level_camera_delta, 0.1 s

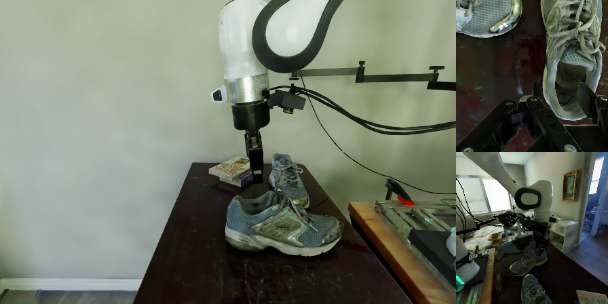R 66 225 494, 14 99 1, -4 2 -100, 45. Camera 377, 0 33 95, 100 0 0

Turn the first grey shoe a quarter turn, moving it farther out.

R498542501500500500499
